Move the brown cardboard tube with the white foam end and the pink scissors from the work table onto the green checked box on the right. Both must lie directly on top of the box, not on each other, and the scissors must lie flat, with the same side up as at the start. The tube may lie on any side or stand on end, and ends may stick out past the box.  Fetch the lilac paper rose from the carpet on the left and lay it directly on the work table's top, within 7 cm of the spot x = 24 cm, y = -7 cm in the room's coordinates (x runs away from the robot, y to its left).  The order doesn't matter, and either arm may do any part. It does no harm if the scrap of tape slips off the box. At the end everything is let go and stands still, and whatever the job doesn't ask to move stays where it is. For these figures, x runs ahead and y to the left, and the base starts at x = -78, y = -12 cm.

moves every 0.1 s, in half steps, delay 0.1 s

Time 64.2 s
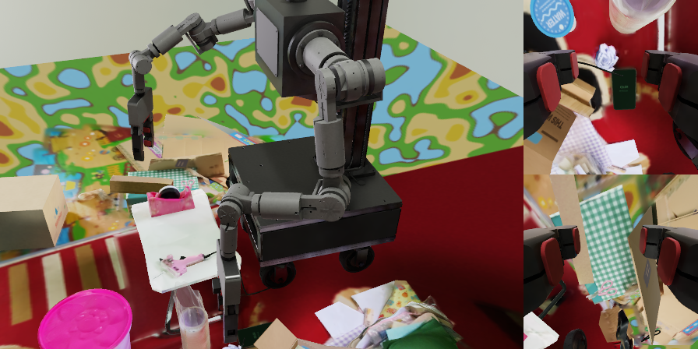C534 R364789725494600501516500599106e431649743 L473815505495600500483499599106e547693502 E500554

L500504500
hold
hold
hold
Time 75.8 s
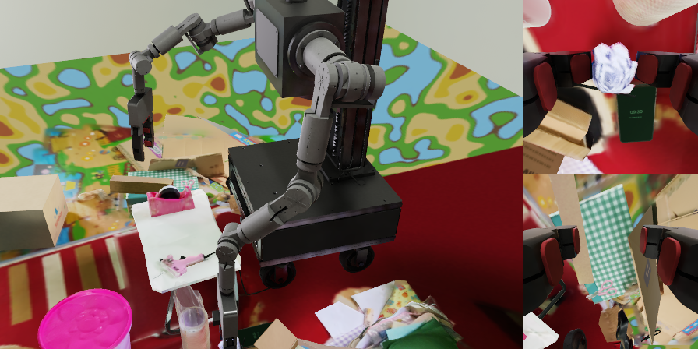C534 R365789725494600501516500599106e431649743 L472849504496600501486499599031e526691507 E500554

L513444506503506497500e544504471
L519438505501506496500e545502471
L525434507501508496500e545500471
L529430508501510496500e544498471
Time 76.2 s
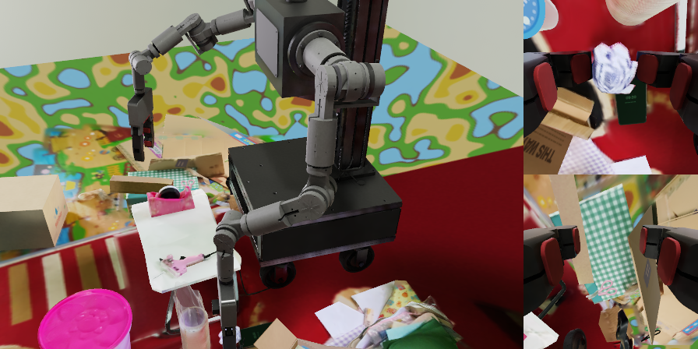C534 R365789725494600501516500599106e431649743 L473838505498600502490497599031e535691502 E500554

L535426508502510494500e541496472
L539426509500510494500e539496473
L541428509499510496500e538494475
L540432507499510496500e538494477
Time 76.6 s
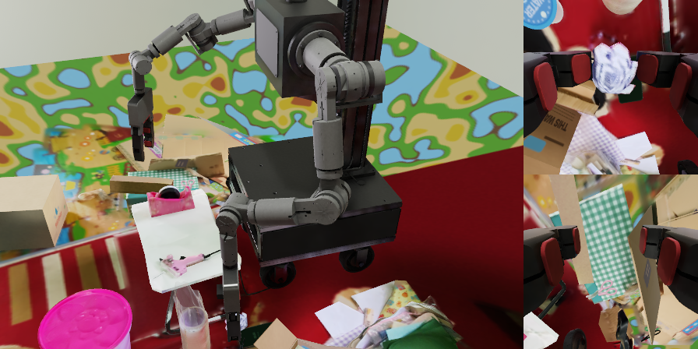C534 R365789725494600501516500599106e431649743 L479820507501600503497497600031e544690495 E500554

L540438505499510496500e531492480
L536446506501508498500e528492481
L532456503501506498500e525494484
L526468503501506498500e515496490
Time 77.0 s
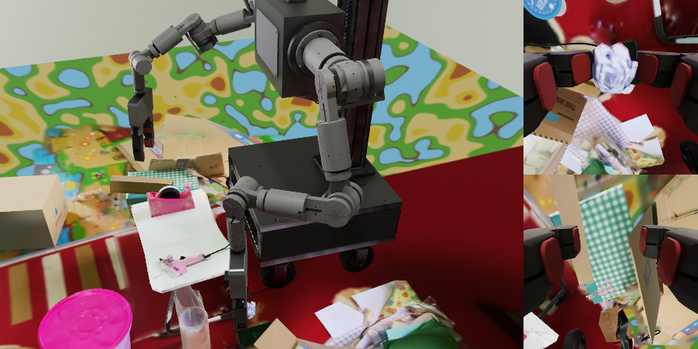C534 R365789725494600501516500599106e431649743 L486808508503600502504497600031e550689491 E500554

L515482504e508498494
L507494504e501500498
L503498503
hold
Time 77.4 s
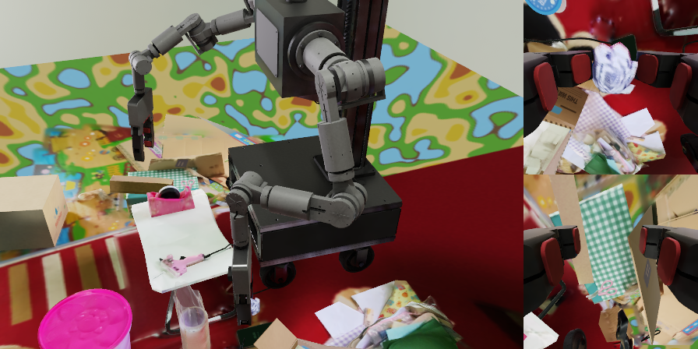C534 R365789725494600501516500599106e431649743 L489805508504600502505497600031e552689490 E500554

L503498503
hold
L503500503
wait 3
L487496523502502499500e483506508
L455484579506508500500e446514529
L409458645512520503500e404516552
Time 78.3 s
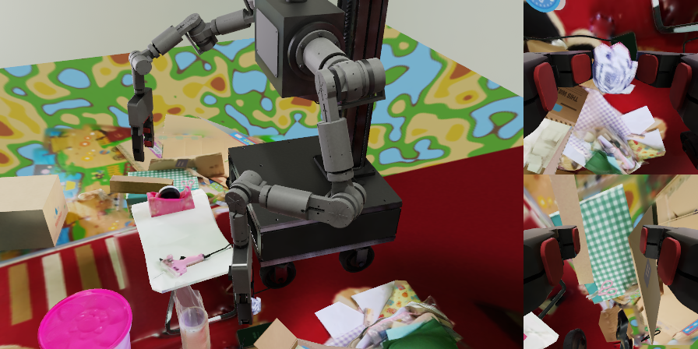C534 R364789725494600501516500599106e431649743 L488804511505600503507497600031e548689492 E500554

L376426689512530508500e367508575
L358392699507538510500e342488588
L361370683500542515500e337466597
L377362648493542517500e355448592
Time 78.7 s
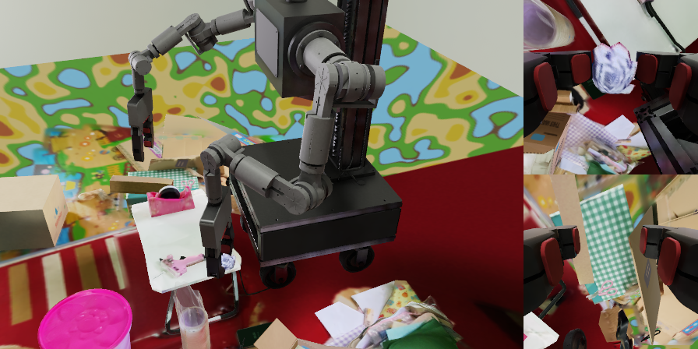C534 R364789724494600501516500599106e431649743 L467791544502600509526491596031e526690505 E500554

L407380603489534516500e387444576
L440420558490522512500e433458548
L475466522496508505500e474482520
L497494503
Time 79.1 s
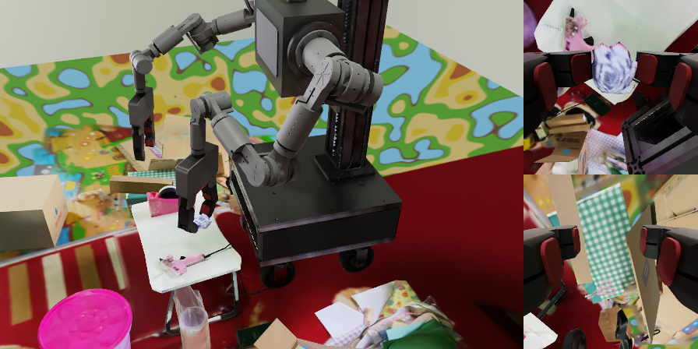C534 R365789726494600501517500599106e432649744 L445766570493600505550500587031e501680521 E500554

hold
hold
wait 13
L496506507e499500504
L484520522501504502500e497498510
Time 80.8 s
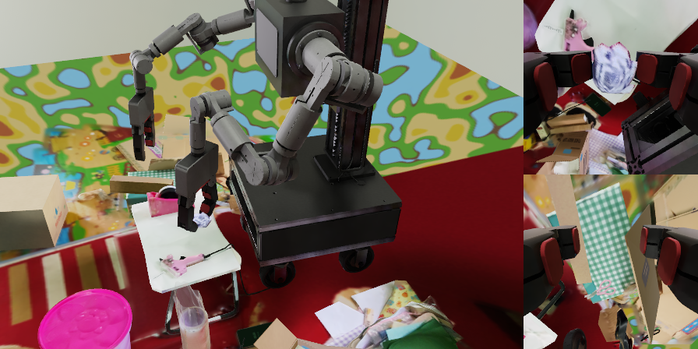C534 R365789726494600501517500599106e432649744 L445766570493600504550500586031e500680522 E500554

L469538545505506504500e493496519
L455552565507508504500e488494528
L447562573507510506500e486490536
L442566575508512508500e486488538
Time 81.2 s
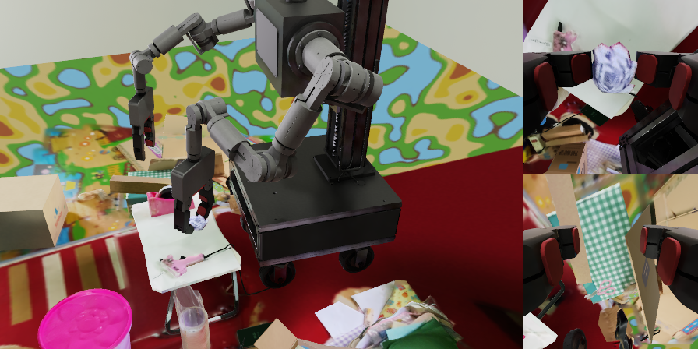C534 R365789726494600501517500599106e432649744 L439776579491599507553498584031e499679525 E500554

L441568571508512508500e486488538
L443566563508512508500e487486540
L448558552506510510500e488488536
L456548540504508509500e490488530
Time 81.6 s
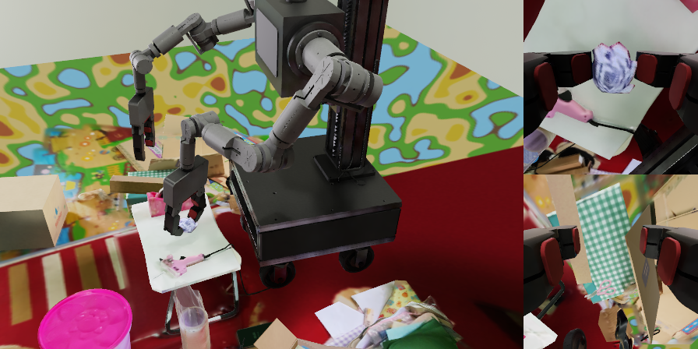C534 R365789726494600501517500599106e432649744 L428790592486598513560497580031e497676533 E500554

L467536528502508509500e494490523
L479520515501506504500e496496514
L492508506e498498506
hold
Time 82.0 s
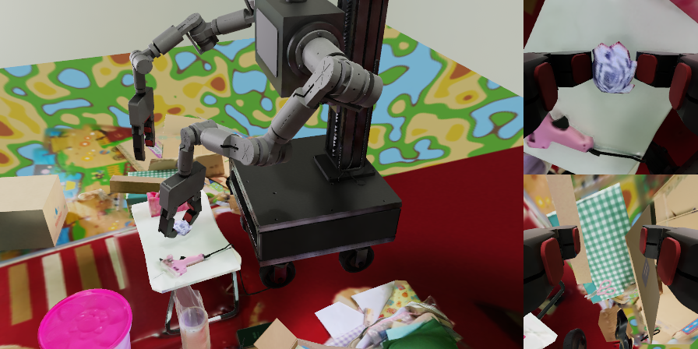C534 R365789726494600501517500599106e432649744 L422796597483597515564499577031e495674538 E500554

hold
hold
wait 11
L500498500500500500540
L500496500500500500540
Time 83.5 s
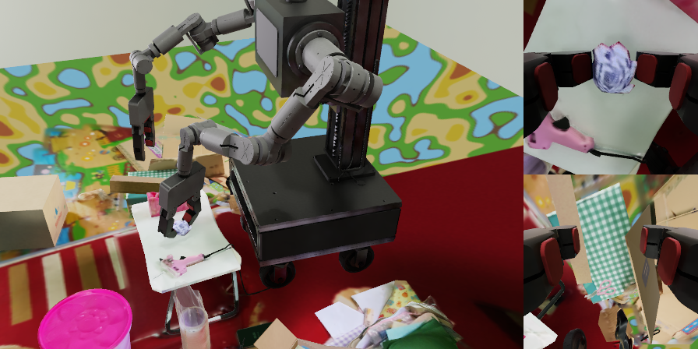C534 R365789726494600501517500599106e432649744 L422796597483597515564499577038e495674538 E500554

L500496500500500500540e517514507
L500494500500500500540e518518509
L501494498499500502529
L502492501500500500505
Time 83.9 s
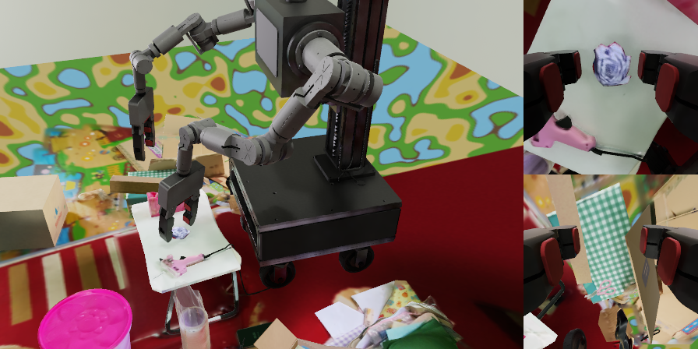C534 R365789726494600501517500599106e432649744 L421795597482597515564500576104e496675540 E500554

L500494500
L500496500
Le508508502
Le510508503
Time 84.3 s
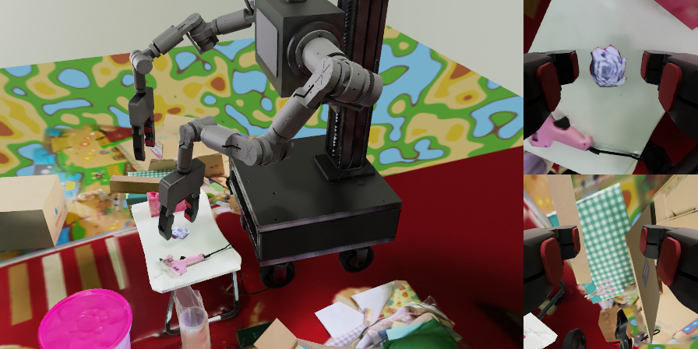C534 R365789726494600501517500599106e432649744 L422793598482597516564499576106e497676540 E500554

hold
hold
hold
hold
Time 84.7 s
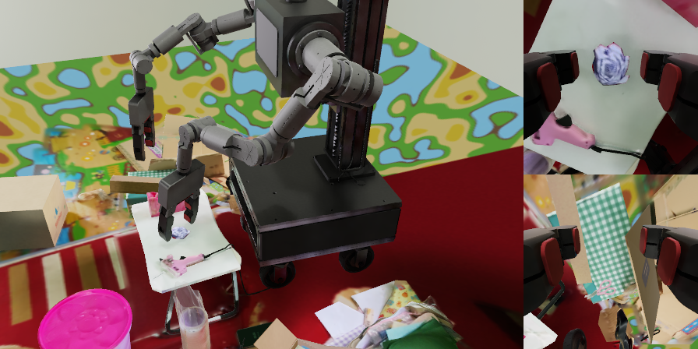C534 R365789726494600501517500599106e432649744 L421794597483597515564500577106e497676540 E500554

hold
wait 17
L490472506501500502500e492494492
L475412516e465468482
L474372520e444444478
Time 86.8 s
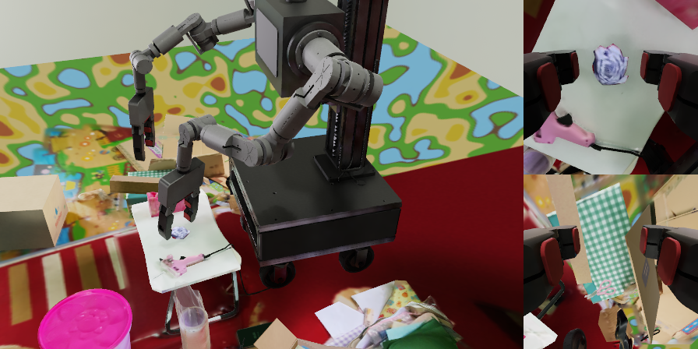C534 R365789726494600501517500599106e432649744 L421789597482597516564499577106e496675539 E500554

L486392515e453448483
L499454504e479474494
L503494497
hold
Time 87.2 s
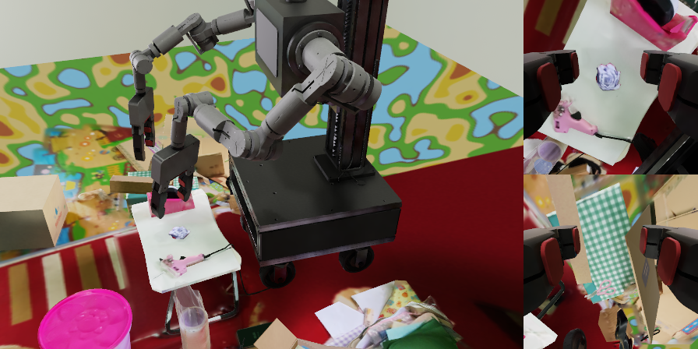C534 R365789726494600501517500599106e432649744 L417771602481597517565499576106e489668536 E500554

hold
hold
hold
hold
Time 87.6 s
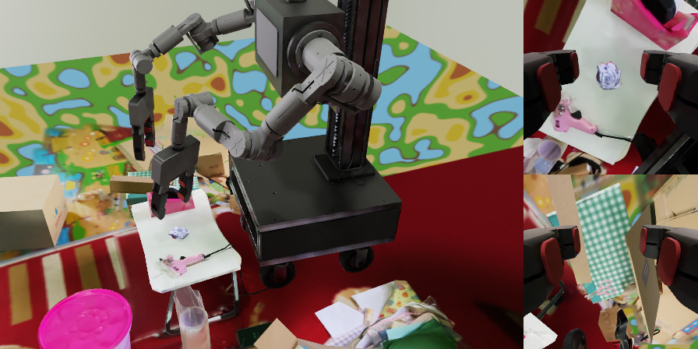C534 R365789726494600501517500599106e432649744 L417772601481597517564499576106e489668536 E500554

hold
hold
hold
hold
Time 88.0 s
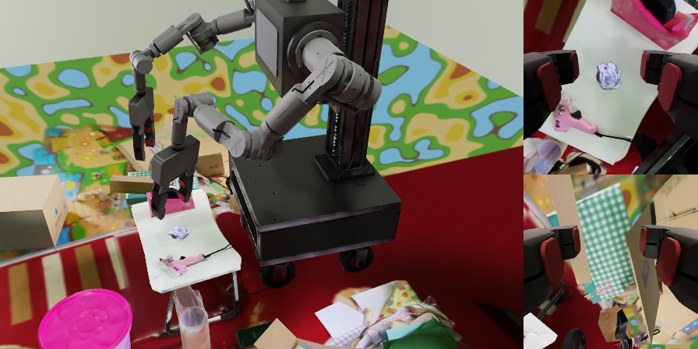C534 R365789726494600501517500599105e432649744 L417772601481597517564499576106e489668536 E500554

hold
hold
hold
hold
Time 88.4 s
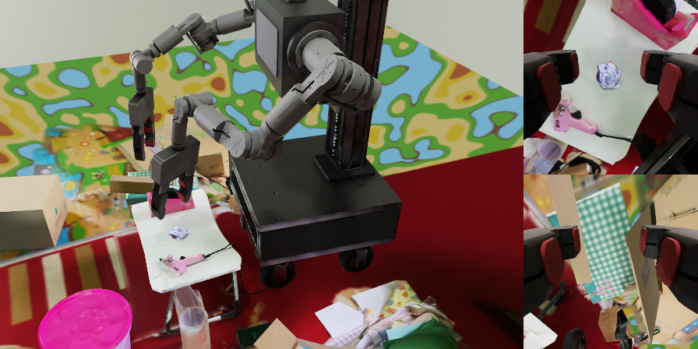C534 R365789726494600501517500599106e432649744 L417772601481597517564499576106e489668536 E500554

hold
hold
hold
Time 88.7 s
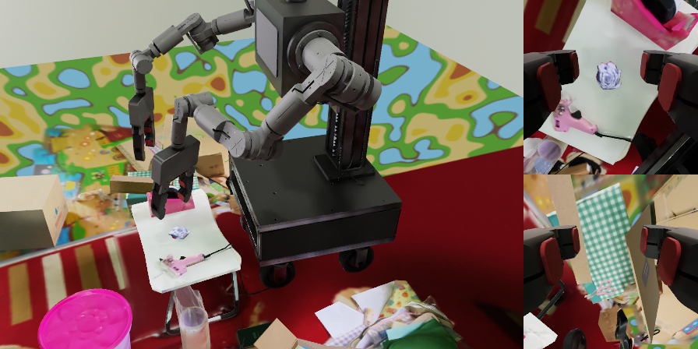C534 R365789726494600501517500599106e432649744 L417772601481597517564499576106e489668536 E500554

hold
hold
hold
hold
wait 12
done
